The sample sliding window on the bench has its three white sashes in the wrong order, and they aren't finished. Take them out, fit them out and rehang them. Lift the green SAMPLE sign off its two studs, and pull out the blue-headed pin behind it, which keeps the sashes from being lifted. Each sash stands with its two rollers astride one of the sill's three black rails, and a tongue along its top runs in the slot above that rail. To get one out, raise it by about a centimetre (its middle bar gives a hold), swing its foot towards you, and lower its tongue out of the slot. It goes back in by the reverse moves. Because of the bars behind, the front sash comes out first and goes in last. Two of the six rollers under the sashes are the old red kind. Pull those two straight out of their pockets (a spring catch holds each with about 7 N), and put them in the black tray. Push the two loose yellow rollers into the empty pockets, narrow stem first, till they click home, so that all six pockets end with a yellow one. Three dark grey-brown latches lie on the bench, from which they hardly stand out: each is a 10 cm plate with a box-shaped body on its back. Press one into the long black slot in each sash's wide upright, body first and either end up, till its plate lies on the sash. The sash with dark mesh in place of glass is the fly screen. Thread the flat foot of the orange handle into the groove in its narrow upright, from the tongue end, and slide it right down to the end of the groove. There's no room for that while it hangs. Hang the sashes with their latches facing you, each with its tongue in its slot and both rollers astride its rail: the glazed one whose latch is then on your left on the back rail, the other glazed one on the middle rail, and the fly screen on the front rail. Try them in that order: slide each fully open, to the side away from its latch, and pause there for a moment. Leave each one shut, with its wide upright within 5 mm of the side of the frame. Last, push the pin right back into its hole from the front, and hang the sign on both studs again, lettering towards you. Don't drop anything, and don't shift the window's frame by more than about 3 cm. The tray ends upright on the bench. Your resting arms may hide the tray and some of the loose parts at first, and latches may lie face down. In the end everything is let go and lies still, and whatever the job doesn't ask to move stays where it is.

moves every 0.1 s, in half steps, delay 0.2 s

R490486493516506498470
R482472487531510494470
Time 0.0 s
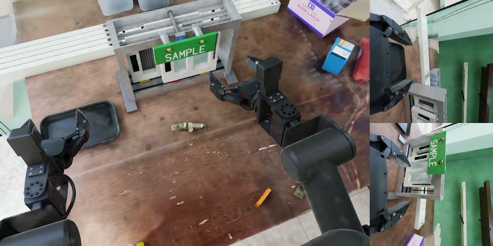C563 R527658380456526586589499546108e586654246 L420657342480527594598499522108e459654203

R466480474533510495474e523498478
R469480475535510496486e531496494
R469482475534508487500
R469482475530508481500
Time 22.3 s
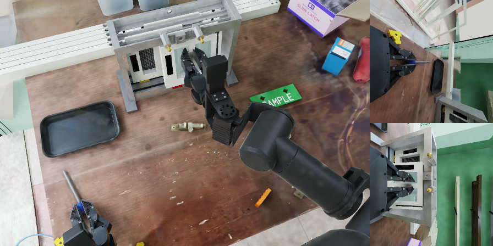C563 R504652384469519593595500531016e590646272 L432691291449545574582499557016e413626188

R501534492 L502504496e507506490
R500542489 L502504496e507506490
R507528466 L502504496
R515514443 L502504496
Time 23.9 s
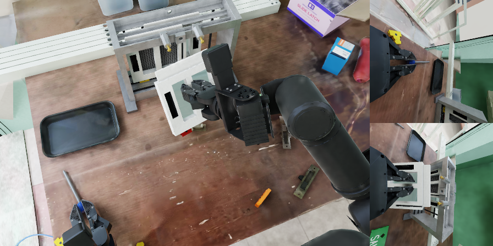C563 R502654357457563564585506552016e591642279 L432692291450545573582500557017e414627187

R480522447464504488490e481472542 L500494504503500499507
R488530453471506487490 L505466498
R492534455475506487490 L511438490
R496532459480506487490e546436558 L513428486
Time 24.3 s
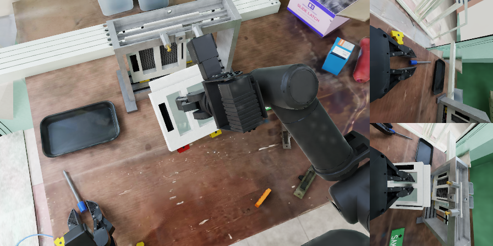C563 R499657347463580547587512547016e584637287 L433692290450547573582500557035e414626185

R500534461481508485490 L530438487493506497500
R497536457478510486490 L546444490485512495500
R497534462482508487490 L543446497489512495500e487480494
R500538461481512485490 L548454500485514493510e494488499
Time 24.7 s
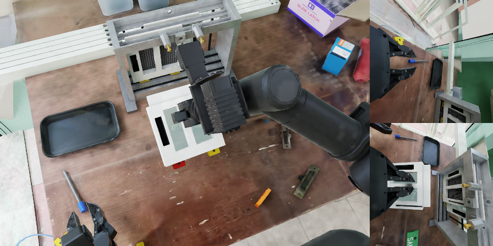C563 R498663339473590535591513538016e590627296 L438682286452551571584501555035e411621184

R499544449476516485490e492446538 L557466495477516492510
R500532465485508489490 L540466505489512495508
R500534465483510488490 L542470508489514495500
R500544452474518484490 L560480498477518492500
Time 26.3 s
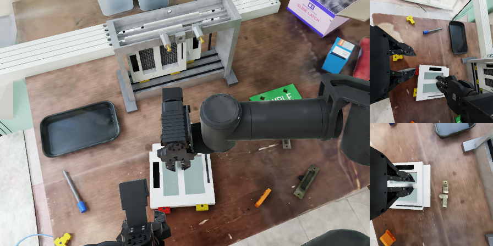C563 R496692316500600499600500507016e579613306 L477678281490589544598503517045e409621211

L522510501493506497500
R502504495 L523506503495506498500
R500502496e495474511 L518506504495506498500e499490526
R500502496e492468512 L516504503497504497500e498486525
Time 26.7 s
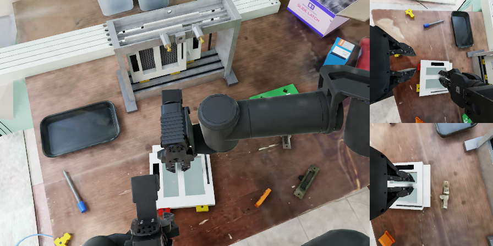C563 R497693316500600500600500507016e578609308 L481681280493592539599502513045e410622216

R503500503 L513502506499504497500
L514504504496504498500
R498502495 L515504505496504498500
L514502504
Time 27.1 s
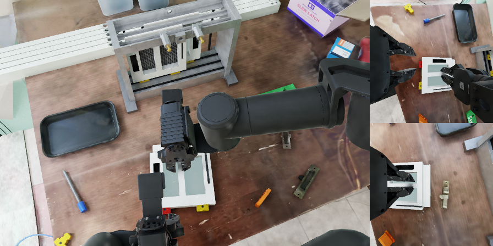C563 R497693316501600500600500508016e577606310 L484682280496593536600501510045e410620221

Re497480507 L507500503e497486516
Re497482507 L503498503e494484513
L500496504
L501496503
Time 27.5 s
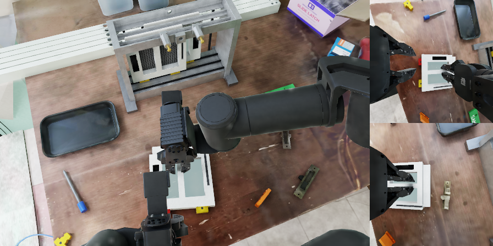C563 R497693315500600499600500508016e577605310 L486683280497594534600500509045e411620223

L500496504
L500496504
hold
hold
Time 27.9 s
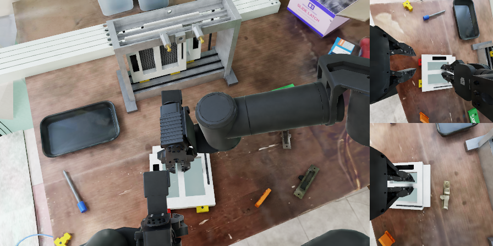C563 R497693315500600499600500508016e577604310 L486683280497594534600500508045e411619224

hold
hold
L498526514
L497554527
L496552518
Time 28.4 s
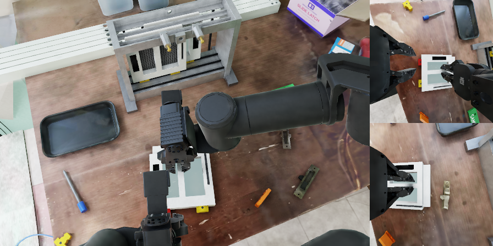C563 R497693315500600499600500508016e577604311 L486683281497594535600500508045e411619224

L499536506
L503526503e500494511
L502516501498502499460e498492510
L500504500500502500460
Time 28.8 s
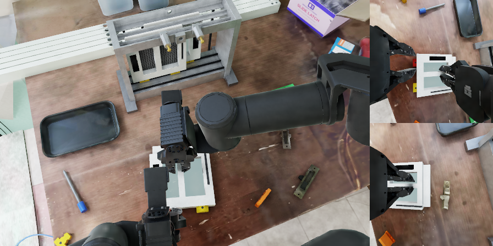C563 R497693315500600499600500508016e577604311 L486691285497594535600500509045e412620225

L498502499500500500464
L498502499500500500472
L498502499500500500472
L498502499500500500472
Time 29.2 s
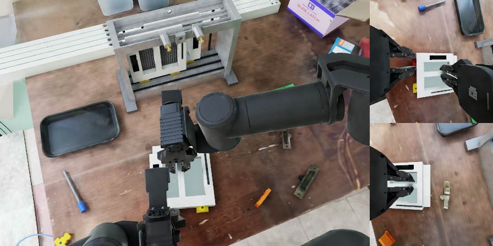C563 R497693315500600499600500508016e577604311 L486692285498594535600500508029e412620226

L501502483
L502502466
L504498456
R505500509 L507494450
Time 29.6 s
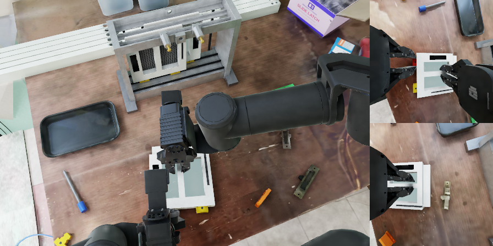C563 R496693314500600499600500508016e577604311 L486692284497593536600500508029e411620225

R505500504 L495452478498498499490
L486414502498496499490e477456516
L470432543503492499490e479450523
L458472560504490502490
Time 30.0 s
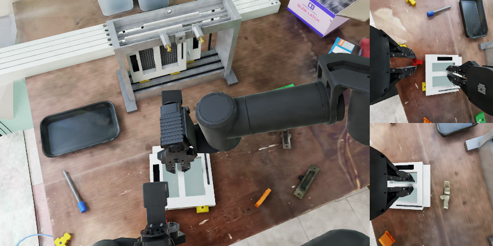C563 R497693315500600499600500508016e577604311 L485687277497594533600500509029e410618222

L448494562501486503490
L466496542502490501490
L465496544502490501490
L462500551500490500490e493472516
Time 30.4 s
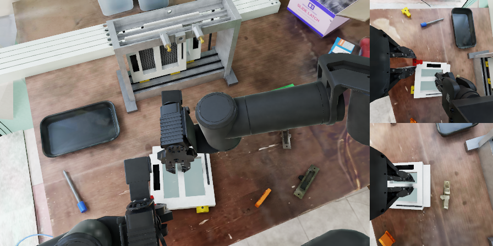C563 R497693315500600499600500508016e577604311 L478681287494594534599500516029e407611225

L452498564500488500490e493468521
L466498542500492500490
L469498541500492500490
L463500549500490500490
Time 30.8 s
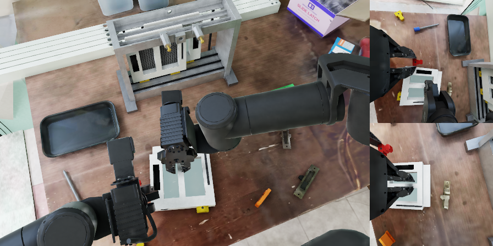C563 R497693315500600499600500508016e577604311 L470681296492594534597500523029e406607227

L452498564502486501490
L470498543500492500490
L470498542500492500490
L465498550500490500490e505480524
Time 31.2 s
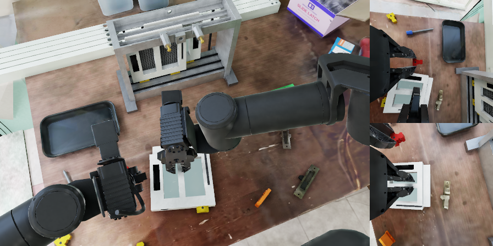C563 R497693315500600499600500508016e577604311 L462681305489594533595500530029e406605230

L454498563500486500490e505478528
L468498543500492500490
L469500541500492500490
L465502548500490500490
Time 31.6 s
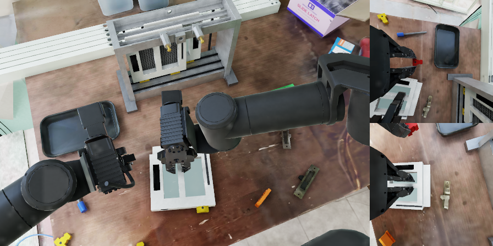C563 R497693315500600499600500508016e577604311 L455681315487594532593500537029e407602234

L455498561500488500490
L470496542500492500490
L470496543500490500490
L466500551501490498490
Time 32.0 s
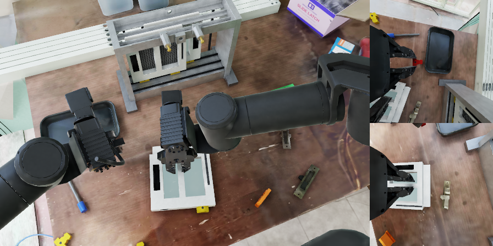C563 R497693315500600499600500508016e577604311 L447681324485594531590500543029e409601238

L456498559501488498490
L468498543500490500490
L477496536500492500490
L481498533500494500490
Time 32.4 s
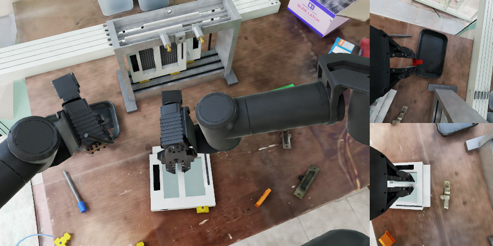C563 R497693315500600499600500508016e577604311 L440682333483594529587500550029e412600243

L479498532
L484498526500496500490
L487498518500496500490
L492500514
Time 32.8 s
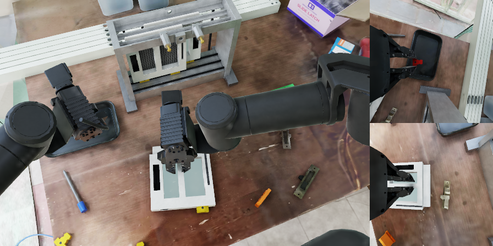C563 R497693315500600499600500508016e577604311 L435682339482594529584500554029e414600247

L494500513501498498490
L494500513501496498490
L494500513
L495498515
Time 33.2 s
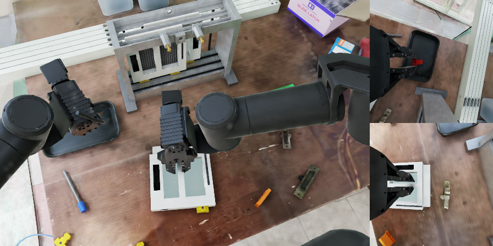C563 R497693315500600499600500508016e577604311 L433682342481594528583500556029e416599249

L498498510
L500498504
hold
hold
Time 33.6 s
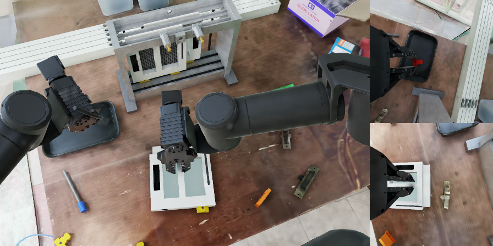C563 R497693315500600499600500508016e577604311 L431681344481594528583500556029e417599250

L504500502
L504500502
hold
hold
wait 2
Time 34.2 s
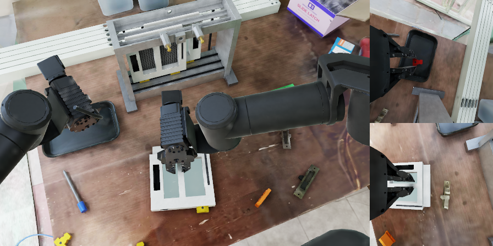C563 R497693315500600499600500508016e577604311 L432681344481594528583499556029e417599250

L501518498499498502490
L501532498
L502538496
L499532497
L498526499
L499522497
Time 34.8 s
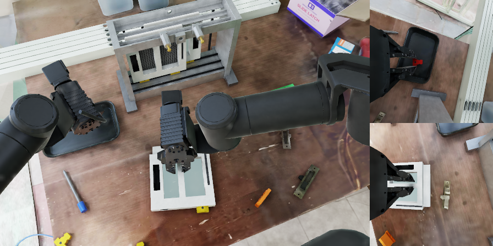C563 R497693315500600499600500508016e577604311 L432686344481594528582500557029e418601251

L499518497
L498512499
L498512499
L498514499
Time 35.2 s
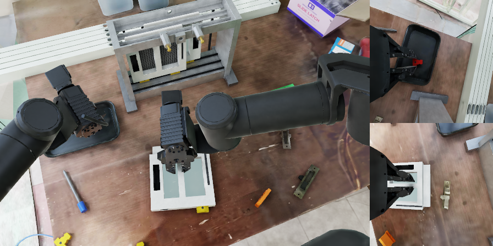C563 R497693315500600499600500508016e577604311 L432690344481594528582500557029e419602251

L499516497
L499510497
L498504499
hold
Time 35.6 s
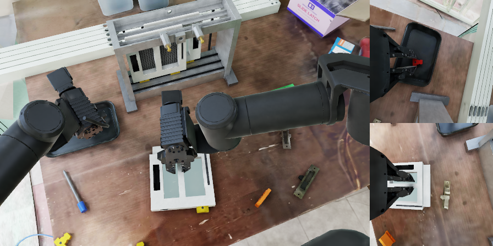C563 R497693315500600499600500508016e577604311 L432692344481594528582500557029e420603252

hold
L500502500500500500514
L500502500500500500511
L500502500500500500509
hold
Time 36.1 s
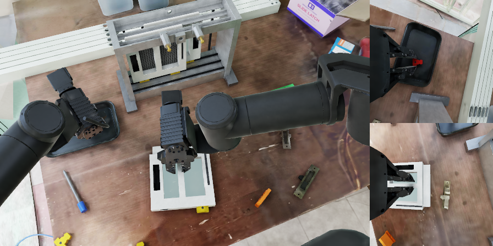C563 R497693315500600499600500508016e577604311 L432692344481594528582500557033e420603252

hold
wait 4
L501456498
L502410496
L515416481501496503507
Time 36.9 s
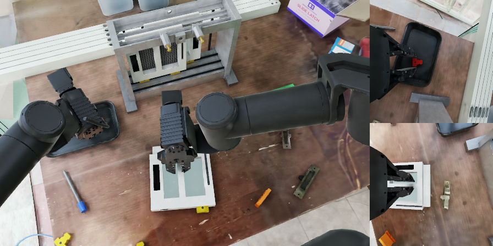C563 R497693315500600499600500508016e577604311 L432692344480594527582501557039e419603251

L530450458498494504507
L542480444495498502506
L540490445497496503500
L541498442497494503500
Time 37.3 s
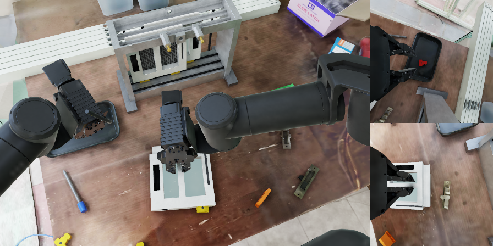C563 R497693315500600499600500508016e577604311 L436679338477594525581503559044e415600248

L544506436495494502500
L541506437494494504500
L542506435496496505500
L544506436496496505500e494494495
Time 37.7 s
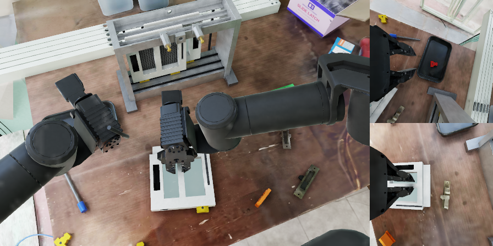C563 R497693315500600499600500508016e577604311 L444679326474594521577507563045e413602244

L541508433494496504500e494488499
L537502436496498505500
L537504436497498503500
L537506431
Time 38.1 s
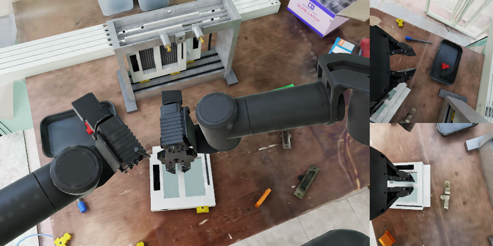C563 R497693315500600499600500508016e577604311 L452680314470594518575512565045e412602243

L535504432497502503500e496462514
L533504431497504503500e499464517
L532502433499508502500
L531502431500510500500
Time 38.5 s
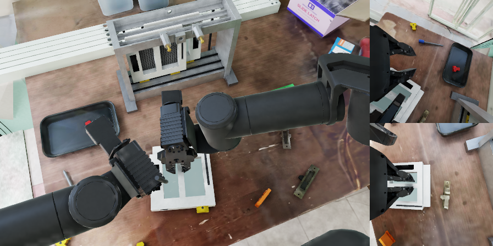C563 R497693315500600499600500508016e577604311 L459681301469594516574514566045e412599244

L529504430498510499500
L524506427499514497500
L522504427502518496500
L521506424502518495500e487484485
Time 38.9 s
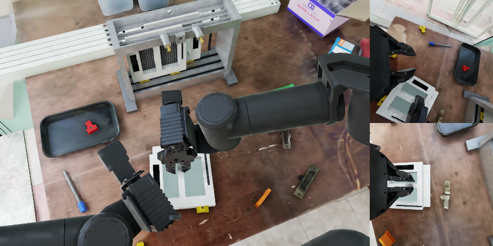C563 R497693315500600499600500508016e577604311 L466681288470594518579513560045e411597244

L520508421503520493500e485478485
L513504427503524493500
L509504430501520494500
L504502456501512498500
